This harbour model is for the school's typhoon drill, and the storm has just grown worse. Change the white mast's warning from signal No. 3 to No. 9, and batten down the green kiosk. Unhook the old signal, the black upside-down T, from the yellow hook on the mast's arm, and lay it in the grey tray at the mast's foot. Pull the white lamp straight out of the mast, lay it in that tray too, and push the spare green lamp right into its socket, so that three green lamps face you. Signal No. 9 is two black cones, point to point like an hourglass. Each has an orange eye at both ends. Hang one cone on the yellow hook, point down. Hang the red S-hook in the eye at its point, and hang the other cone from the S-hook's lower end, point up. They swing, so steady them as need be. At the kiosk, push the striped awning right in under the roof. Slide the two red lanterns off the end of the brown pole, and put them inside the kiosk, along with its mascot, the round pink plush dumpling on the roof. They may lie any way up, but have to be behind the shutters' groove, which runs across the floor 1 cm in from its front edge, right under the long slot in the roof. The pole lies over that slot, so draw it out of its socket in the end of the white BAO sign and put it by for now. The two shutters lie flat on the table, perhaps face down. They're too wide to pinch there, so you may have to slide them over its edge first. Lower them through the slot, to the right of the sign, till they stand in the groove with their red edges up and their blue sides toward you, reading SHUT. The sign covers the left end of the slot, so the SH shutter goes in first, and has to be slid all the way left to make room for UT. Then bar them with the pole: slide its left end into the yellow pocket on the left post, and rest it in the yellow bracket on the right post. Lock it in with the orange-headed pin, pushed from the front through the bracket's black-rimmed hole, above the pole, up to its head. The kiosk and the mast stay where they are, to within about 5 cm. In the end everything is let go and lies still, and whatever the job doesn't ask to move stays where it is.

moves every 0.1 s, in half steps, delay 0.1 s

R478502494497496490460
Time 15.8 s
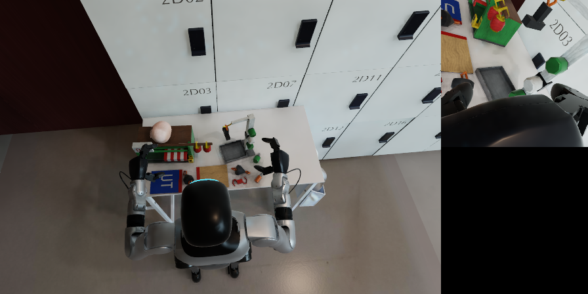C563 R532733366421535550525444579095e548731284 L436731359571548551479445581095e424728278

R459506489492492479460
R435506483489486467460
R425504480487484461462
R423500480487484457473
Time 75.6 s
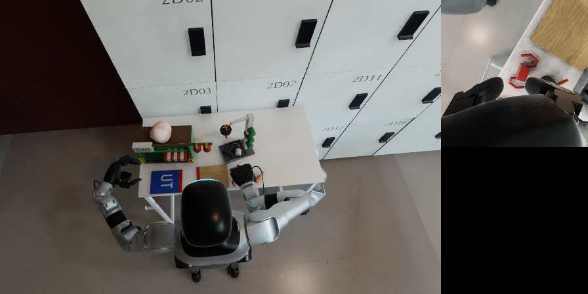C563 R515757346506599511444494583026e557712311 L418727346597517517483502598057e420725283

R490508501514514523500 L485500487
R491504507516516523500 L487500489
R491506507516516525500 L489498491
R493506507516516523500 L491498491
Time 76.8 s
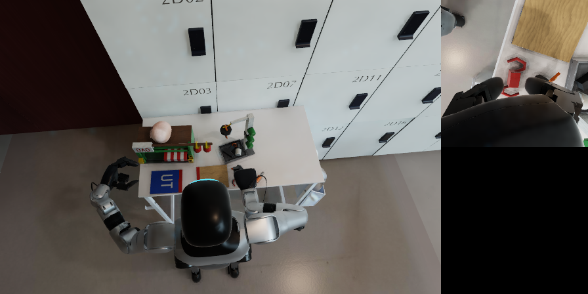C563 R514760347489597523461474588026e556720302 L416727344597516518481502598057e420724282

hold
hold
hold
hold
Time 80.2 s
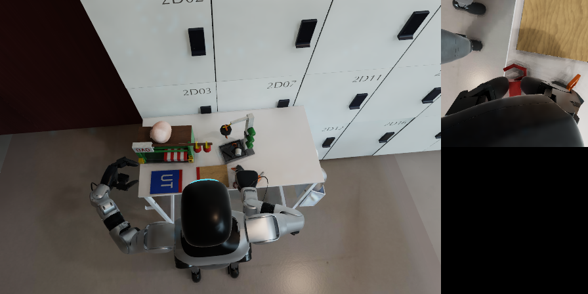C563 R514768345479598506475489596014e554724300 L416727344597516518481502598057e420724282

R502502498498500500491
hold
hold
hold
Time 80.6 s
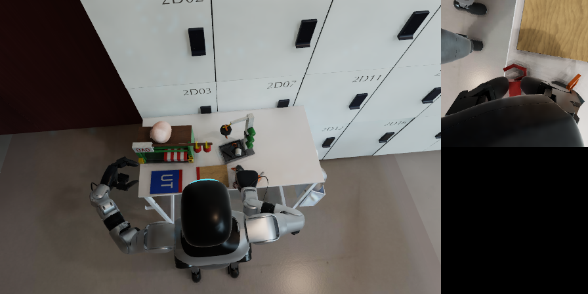C563 R514768345479598506475489596014e554723300 L416727344597516518481502598057e420724282

hold
R502486500504498498491
R502472502506496495491
R501456508519488490491
R499446514529480486491
R501446516536476483491
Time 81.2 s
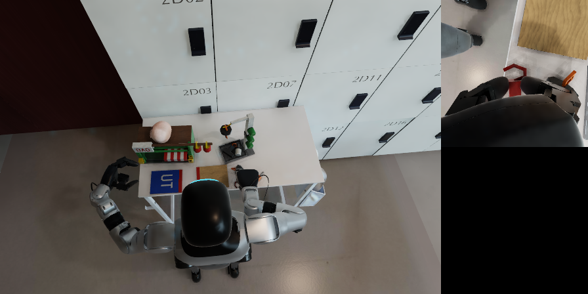C563 R516763345485598511469485594014e556720302 L416727344597516518481502598057e420724282

R500446520538474481491
R500448526540474481491
R502450530540474481491
R499452532540474481491
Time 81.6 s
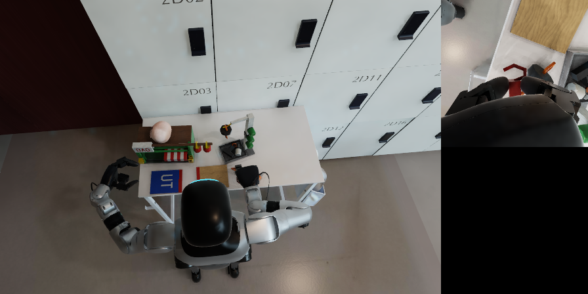C563 R517755349494596528454472584014e559715304 L416727344597516518481502598057e420724282

R501454534540474481491
R503458538540476479491
R505460541538476479491
R504462545540476477491
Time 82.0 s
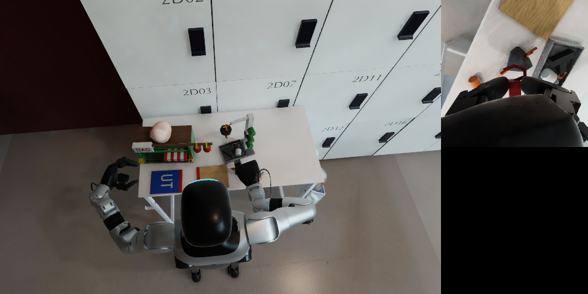C563 R519749355500588547439463570014e561711306 L416727344597516518481502598057e420724282

R504462545540476477491
R502466544540476477491
R500468544538476477491
R499470542538476477491
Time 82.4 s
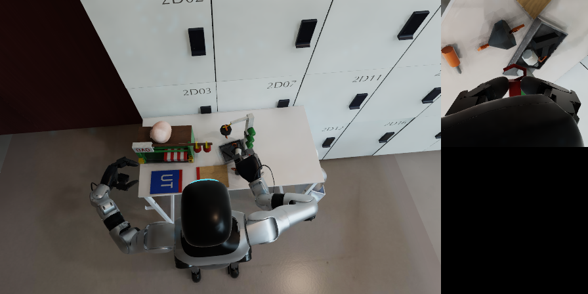C563 R520744362504578562427460555014e561708308 L416727344597516518481502598057e420724282

R497470542538476477491
R493472542538476475491
R489474539538476475491
R485478537538474475491
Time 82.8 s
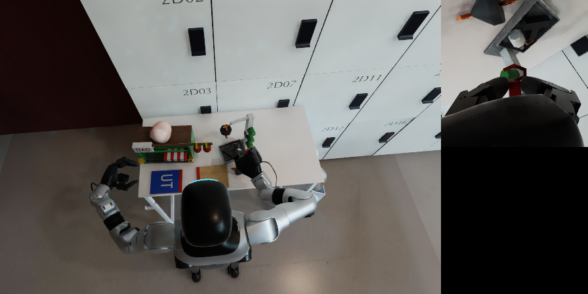C563 R519740370504561579414462534014e560708311 L416727344597516518481502598057e420724282

R485478537538474477491
R483480535538474477491
R483480535538476477491
R481482533538476475491
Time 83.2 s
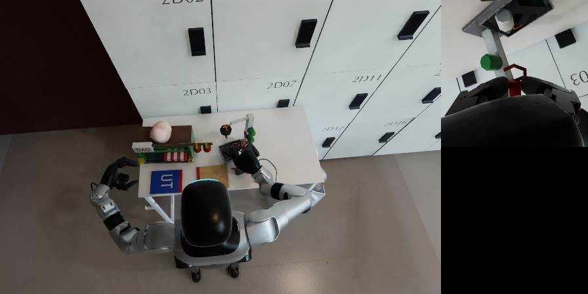C563 R516738375498544590406469513014e557709314 L416727344597516518481502598057e420724282

R481482533538476475491
R482484529536476475491
R480484528536476477491
R480486524534476479491
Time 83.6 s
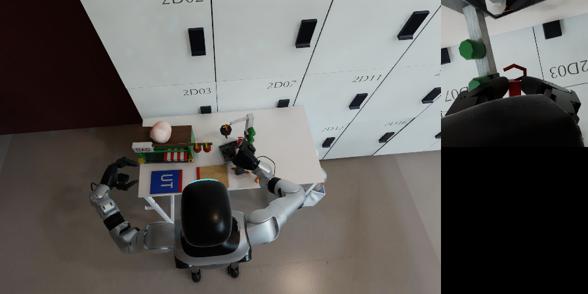C563 R512736380489525596402482494014e552711318 L416727344597516518481502598057e420724282

R482486521532480481491
R489486517527484484491
R489486515523486488491
R487484513521486490491
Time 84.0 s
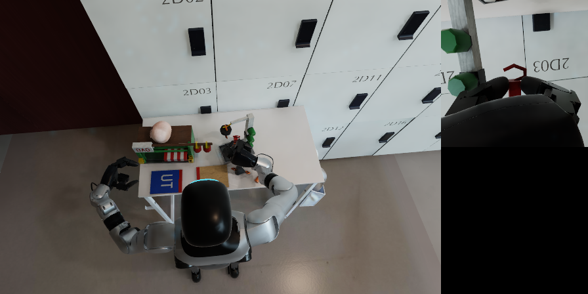C563 R509736382480513597402493480014e547713320 L416727344597516518481502598057e420724282

R487484513521488490491
R487486513521488490491
R493486511517492493491
R499484510510496497491
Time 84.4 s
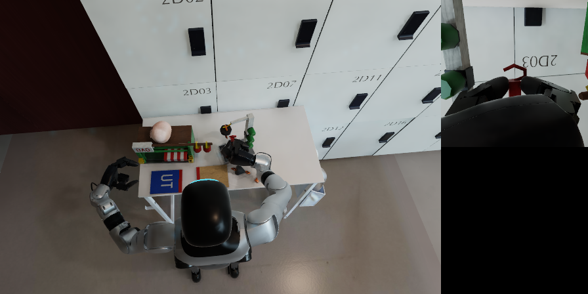C563 R506736382473506596404500473014e543715322 L416727344597516518481502598057e420724282

R501484508508500499491
R500486506506500500491
R500486506
R500488506
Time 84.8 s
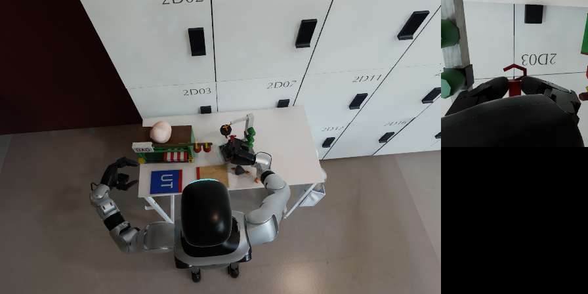C563 R506735383473504596404500473014e543715322 L416727344597516518481502598057e420724282

R500490504
R500494504
R500496502
hold
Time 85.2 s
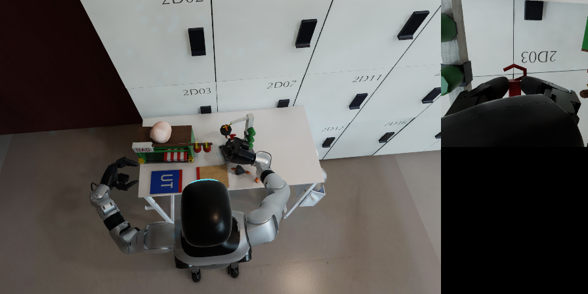C563 R506734383472503596404501472014e542715322 L416727344597516518481502598057e420724282

hold
hold
R494500498
R488500495
R482502495
